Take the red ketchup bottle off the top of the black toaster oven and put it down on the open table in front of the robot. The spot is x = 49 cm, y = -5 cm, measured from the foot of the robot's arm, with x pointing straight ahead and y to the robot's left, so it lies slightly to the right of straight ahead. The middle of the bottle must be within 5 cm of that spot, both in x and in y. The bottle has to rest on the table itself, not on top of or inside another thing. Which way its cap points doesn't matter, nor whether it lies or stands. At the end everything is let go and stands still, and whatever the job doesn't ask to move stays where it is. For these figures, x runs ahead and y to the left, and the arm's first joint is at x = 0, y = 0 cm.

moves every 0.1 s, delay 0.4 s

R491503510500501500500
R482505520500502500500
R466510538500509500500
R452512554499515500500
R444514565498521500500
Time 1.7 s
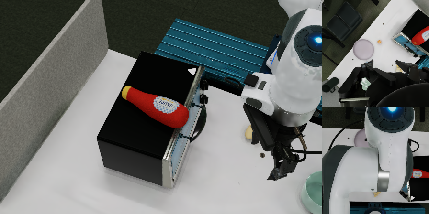C555 R560715359497600502472497596083e611630467

R443514570497525500500
R446515570497527500500
R450515568497528500500
R452517566497528500500
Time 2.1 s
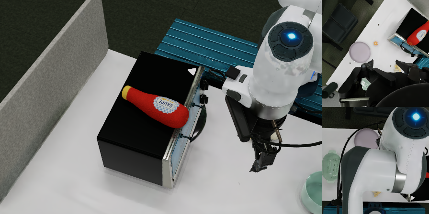C555 R545720373498600504486496599083e610629471

R452518564497528500500
R451520564497528500500
R450521563497529501500
R452521558496526501500
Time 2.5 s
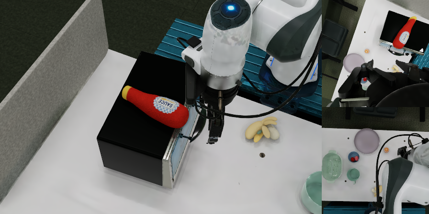C555 R529725391500600504510496599083e609628476

R455522553497524501500
R463523542497517500500
R468524533498512500500
R477522519498506500500
